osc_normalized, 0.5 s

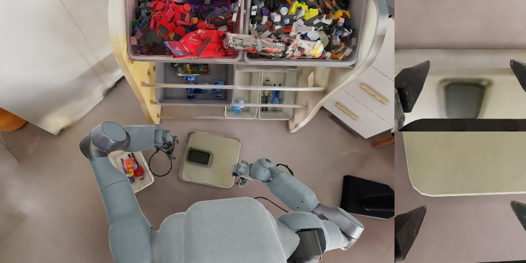R 252 -187 86, 7 22 -97, 96 -30 0, 93. L 413 138 89, -5 -23 -97, 97 -25 1, 87. Camera 102 48 1452, 29 -3 -96, -9 -100 0

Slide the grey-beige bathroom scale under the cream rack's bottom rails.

[-0.007, -0.057, 0.016, 0.017, 0.000, -0.050, -0.82, 0.007, -0.050, -0.288, 0.003, 0.000, -0.019, -0.72]
